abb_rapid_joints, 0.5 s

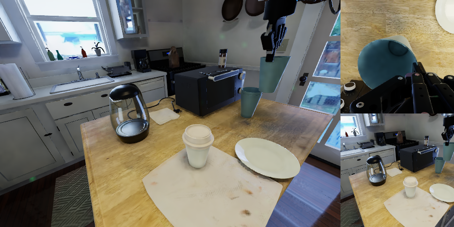R joints -10 3 -4 -113 -8 116 -8, 545 -159 290, -3 -12 -99, 3 99 -12, 2. Camera 376 410 353, 71 -53 -46, -62 -78 -7
MoveAbsJ [-9.9,3.0,-3.6,-113.0,-8.1,116.1,-8.0], vmax, fine, tool0;
g_MoveTo 2.1;

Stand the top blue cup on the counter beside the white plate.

MoveAbsJ [-9.1,-3.6,-2.6,-131.8,-11.5,129.3,-1.3], vmax, fine, tool0;
g_MoveTo 0.0;
